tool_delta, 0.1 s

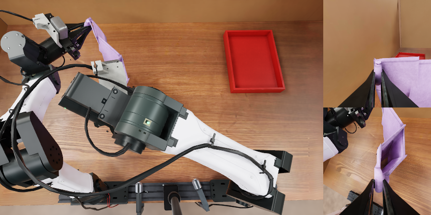R -124 453 172, -37 78 51, 92 23 31, 11. L -220 477 408, 79 -6 61, 61 20 -77, 11. Camera 791, 0 95 31, 100 0 0

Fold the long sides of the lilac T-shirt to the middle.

R495517504494501500489 L492511521493500500489
